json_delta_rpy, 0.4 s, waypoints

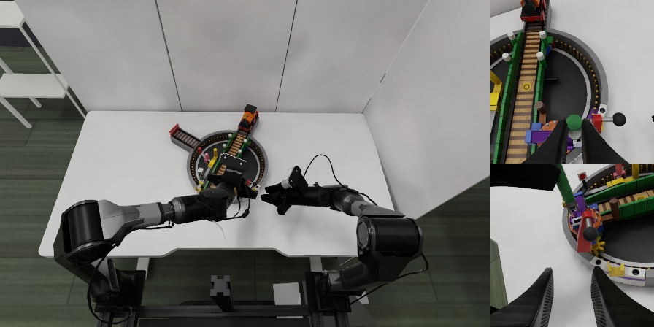R 256 -122 138, 23 85 -47, 86 -41 -31, 28. L 285 -33 183, 67 -24 -70, -37 -93 -3, 10. Camera -106 -36 939, 51 -2 -86, 1 -100 3

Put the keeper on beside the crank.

{"right": {"position": {"x": 0.1, "y": 0.0, "z": 0.4}, "rotation": {"roll": -0.1, "pitch": 0.1, "yaw": -0.2}}, "left": {"position": {"x": 1.1, "y": -3.1, "z": -3.8}, "rotation": {"roll": -0.9, "pitch": -0.3, "yaw": -0.4}, "grip": 0.00}}
